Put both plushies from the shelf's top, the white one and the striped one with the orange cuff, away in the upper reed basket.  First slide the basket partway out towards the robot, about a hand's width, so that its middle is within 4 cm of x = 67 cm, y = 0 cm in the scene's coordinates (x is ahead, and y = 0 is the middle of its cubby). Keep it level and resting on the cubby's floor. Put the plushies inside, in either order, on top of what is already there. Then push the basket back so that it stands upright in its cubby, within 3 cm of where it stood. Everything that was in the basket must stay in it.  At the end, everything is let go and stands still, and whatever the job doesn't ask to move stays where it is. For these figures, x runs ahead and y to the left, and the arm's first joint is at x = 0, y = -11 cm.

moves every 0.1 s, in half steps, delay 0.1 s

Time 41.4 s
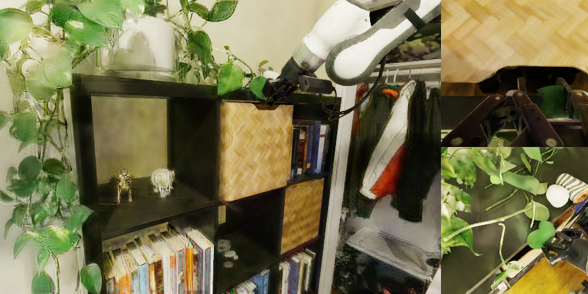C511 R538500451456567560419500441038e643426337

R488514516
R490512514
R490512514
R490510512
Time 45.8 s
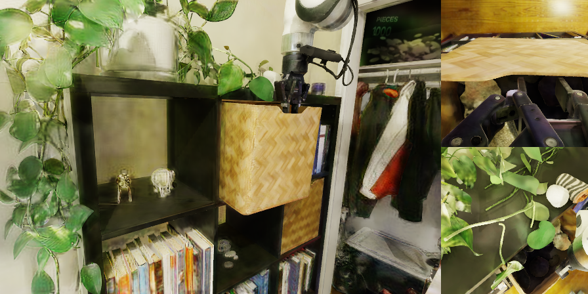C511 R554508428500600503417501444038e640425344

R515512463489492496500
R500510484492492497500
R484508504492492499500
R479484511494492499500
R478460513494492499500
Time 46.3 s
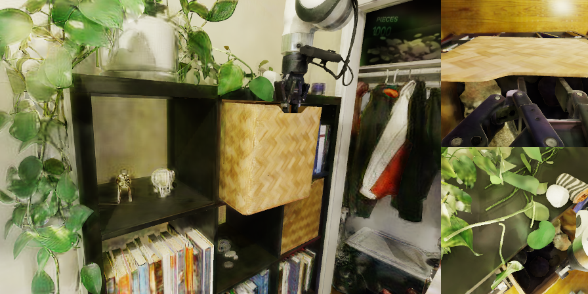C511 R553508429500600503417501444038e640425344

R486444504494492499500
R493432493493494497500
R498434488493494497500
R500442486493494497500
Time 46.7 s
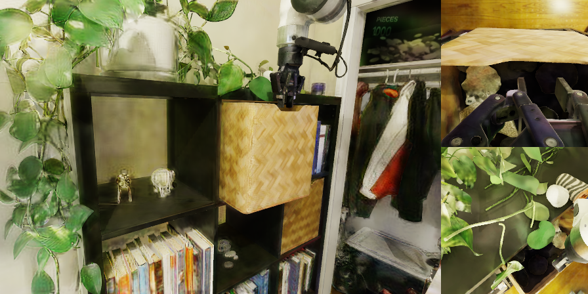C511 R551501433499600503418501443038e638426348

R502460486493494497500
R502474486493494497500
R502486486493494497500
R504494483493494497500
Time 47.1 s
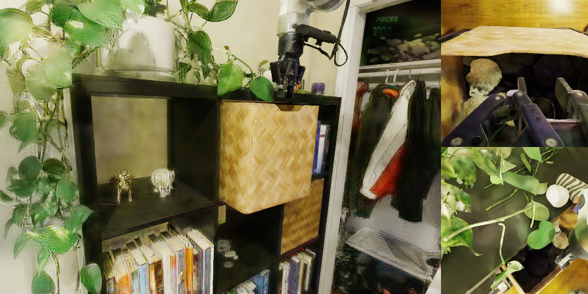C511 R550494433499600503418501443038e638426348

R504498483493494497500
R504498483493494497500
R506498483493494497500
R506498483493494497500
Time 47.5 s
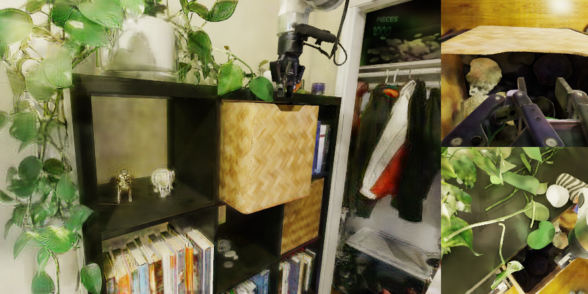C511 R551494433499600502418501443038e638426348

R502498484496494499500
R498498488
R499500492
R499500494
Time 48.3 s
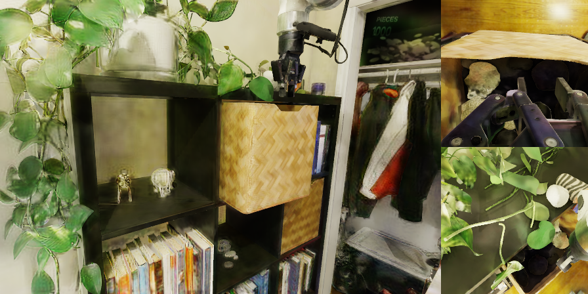C511 R551494431501600500419501441038e639426349

R505434519505470505540
R508404529507458507540
R511388533509452507537
R512392539511448506528
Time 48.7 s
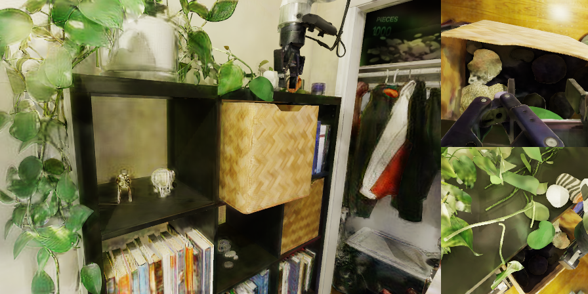C511 R552485434498600503429500429064e639426349

R510400543511446506519
R508418551511446506510
R505432560511446504500
R499452563511446504500
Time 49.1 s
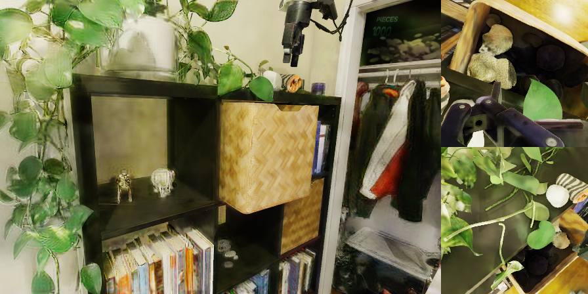C511 R554470441493599508451503413088e639426350

R495466565511446504500
R494478570509446505500
R490482572509446507500
R489488578511446508500
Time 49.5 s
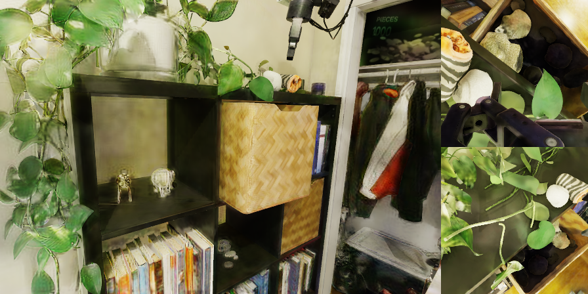C511 R556465449489599510477507403088e639426354

R486494585511448508500
R487496589512448510500
R486498585512452510500
R486498571509464509500
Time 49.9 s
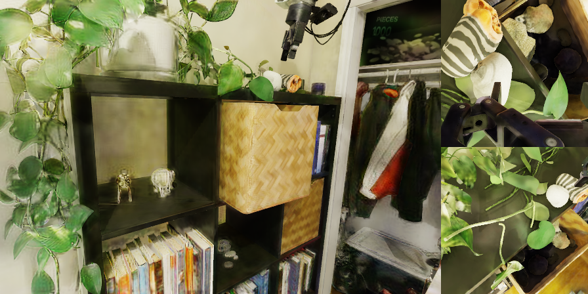C511 R556464459484598510504511401088e637427360

R487496561509470509500
R486496553509474509500
R487494548509476509500
R490494542507482507500
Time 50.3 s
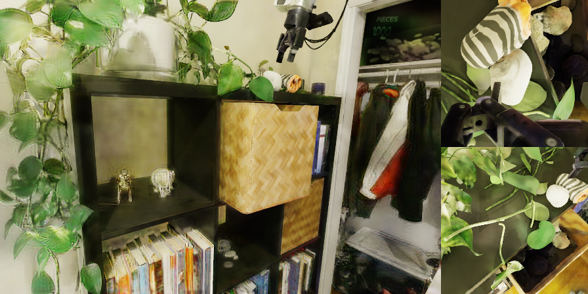C511 R555465467480597510521514403088e635429365

R491494538507486507500
R491496536505488507500
R491496534505488507500
R493496533505488505500
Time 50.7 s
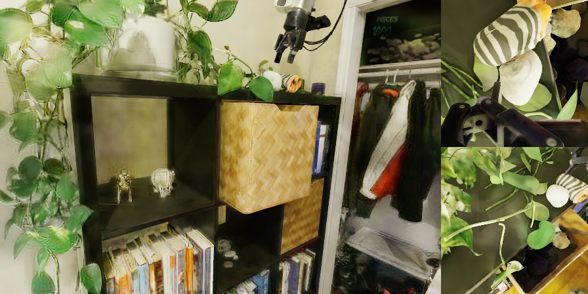C511 R555465470478597510528516405088e635430367

R493496531505490505500
R492496529505490505500
R493496523505494505500
R495496519503496506500
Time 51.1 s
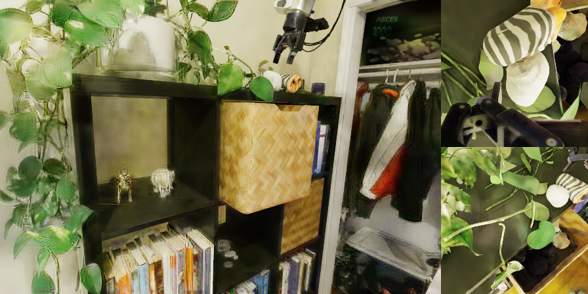C511 R555465473477597510533517407088e634430369

R494496517503498506500
R494494515
R494496515
R496496513
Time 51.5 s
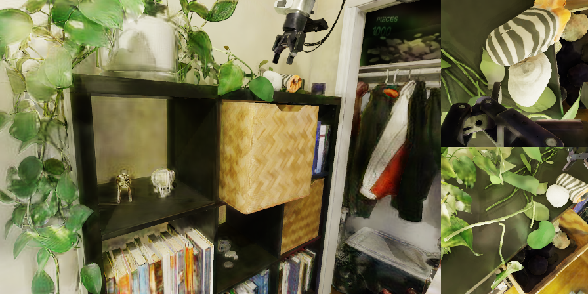C511 R555465473477597510534518408088e634431370

R496496513
R495498509
R495500505
R496500501
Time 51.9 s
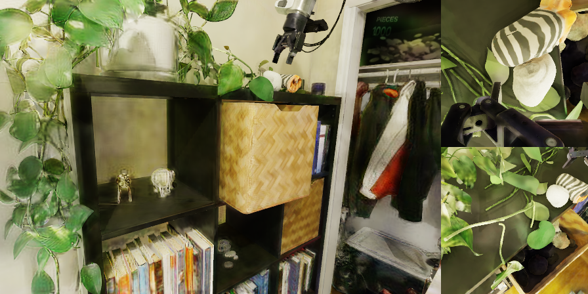C511 R555464475475596511534519408088e634431370

hold
hold
hold
hold
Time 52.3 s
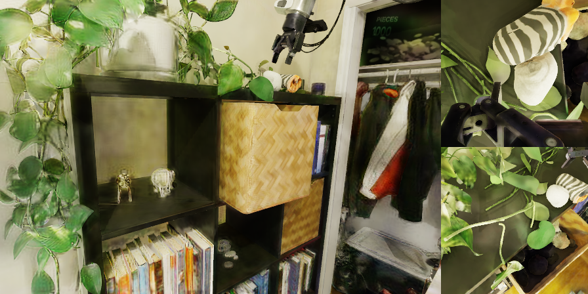C511 R554464475475596511534519408088e634431370

R490524498
R477548495
R473572498
R473590498
R482586499
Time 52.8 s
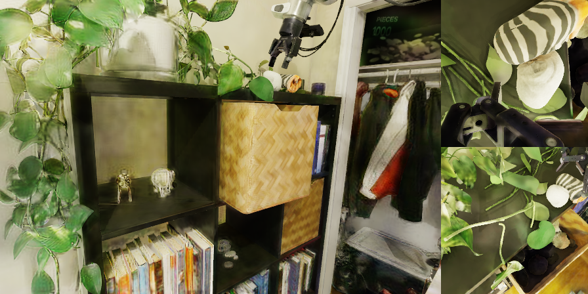C511 R551470476474596511534520408088e633431371

R487576496
R491558493
R493546493
R497530490502502498460
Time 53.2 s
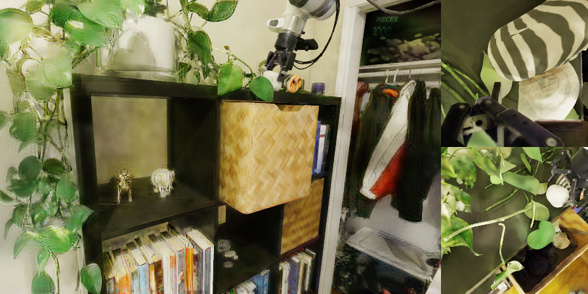C511 R548480477474596510534519408088e633432371

R499518490502502498460
R501512490500502498460
R502508490500502498460
R502506490500502498460
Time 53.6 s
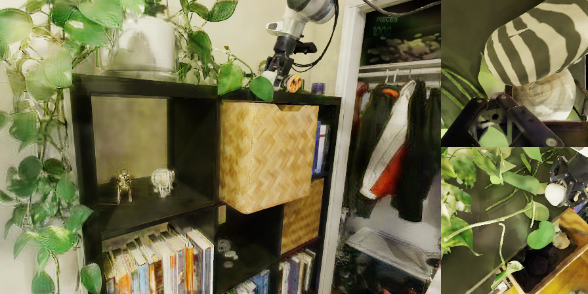C511 R548482477474596510534519408061e633432371

R502508490500502498460
R502508490500502498460
R505508491500502498460
R507508491
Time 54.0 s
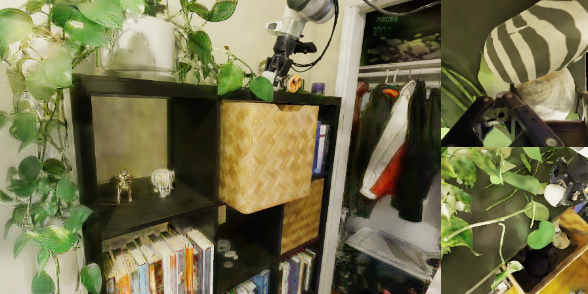C511 R547482477474596511534520408056e633431371

R507506493
R507506495
R506506497
R501484490
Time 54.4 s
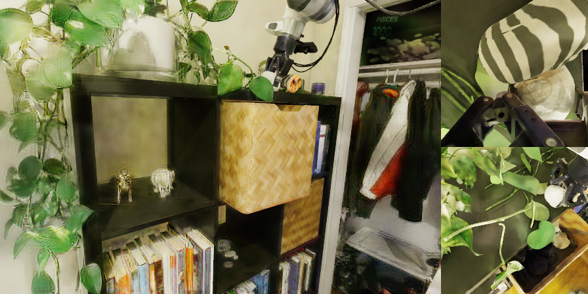C511 R547482476474596511533520408056e633431370

R497464480
R492442471
R489424465
R493430477
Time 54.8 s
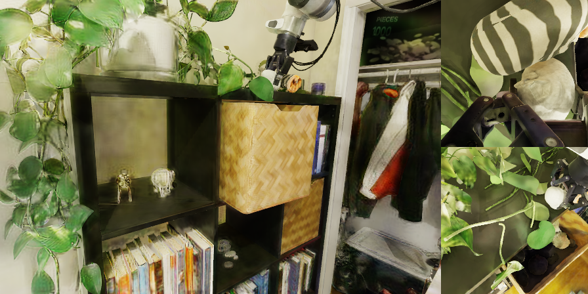C511 R547480472475596510533518408056e633430368

R495444491
R498464502
R499474508
R498478510
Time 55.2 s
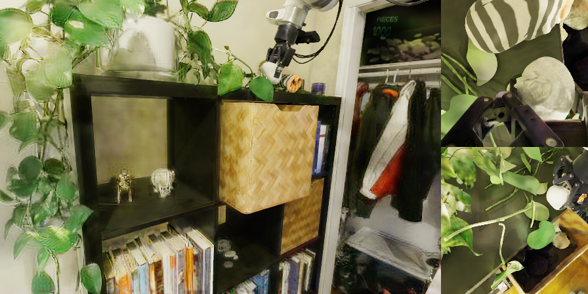C511 R546475469474596510533519408056e634430367

R498478510
R496478513
R494480513
R494486511
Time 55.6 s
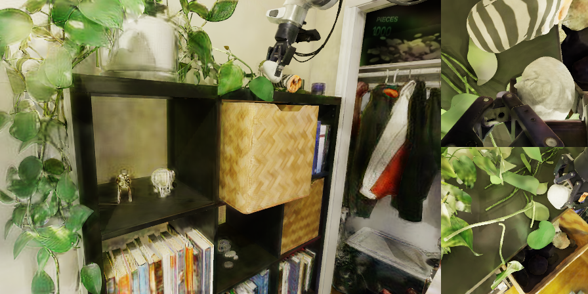C511 R547473470475596510534519408056e634430367

R495494507
R497498505
hold
hold
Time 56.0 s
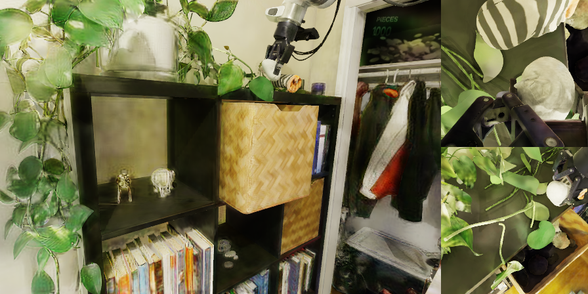C511 R546473471475596511534519408056e633431369

hold
hold
hold
R501500496
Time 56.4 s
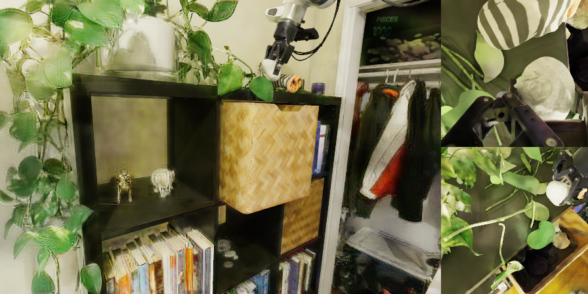C511 R546473471475596510534519408056e633431369

R501500496
R501500496
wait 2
R500500484498516498490
R496500472493532497490
R494500460491544495490
R491502453491550493490
R492502449491552493490
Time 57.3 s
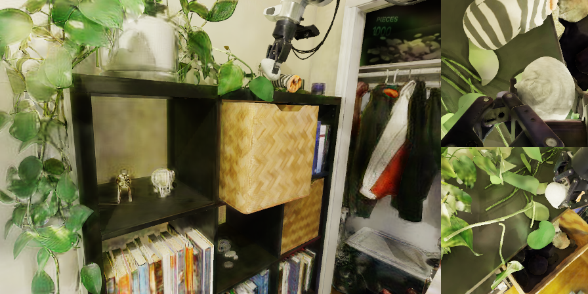C511 R545472468478597511516515402056e632430368

R492504449491554493490
R495506450491554493490
R495506452491554493490
R495508454491554493490
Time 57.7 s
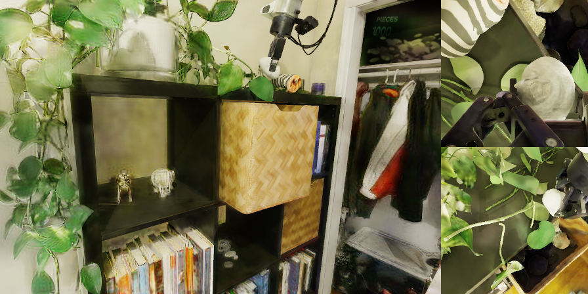C511 R543472461485598511489509401056e632430366

R496508456491554493490
R496508456491554493490
R494506458491554493490
R491506451489554494490
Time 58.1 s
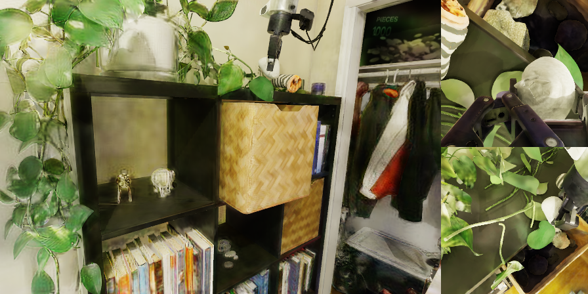C511 R542473454491599509462505408056e631430364

R488506445489552496490
R485510438491552495490
R484512434491552493490
R486518431491554493490
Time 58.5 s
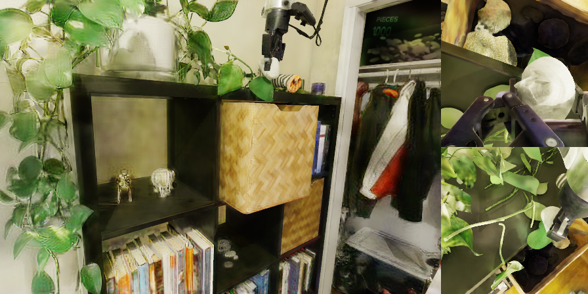C511 R540474447495600505441501419056e630430363

R488522431491554493490
R491538439491548493490
R494550444493544493490
R498574460495528495490
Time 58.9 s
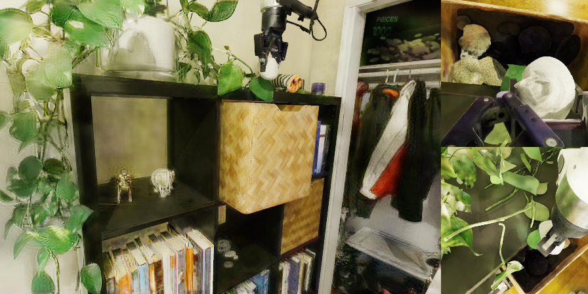C511 R537478437499600501420500439056e630429362

R502590473498516498490
R502580486500508502490
R503586492
R503588492
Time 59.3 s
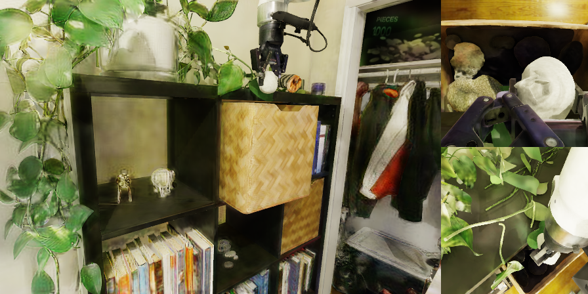C511 R537490434502600499417501445056e630429361

R505576493
R505582493
R505584495
R505574495
